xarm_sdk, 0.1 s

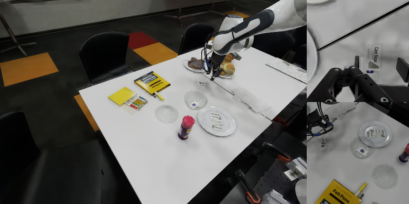R 648 -258 57, 0 0 -100, -87 50 0, 63. Camera 249 528 618, 53 -45 -72, -59 -80 7
arm.set_servo_cartesian([647.6, -258.1, 57.2, 179.9, 0.0, -119.8])
arm.set_gripper_position(602)

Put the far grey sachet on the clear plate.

arm.set_servo_cartesian([648.2, -257.4, 59.2, 180.1, -0.2, -120.6])
arm.set_gripper_position(600)
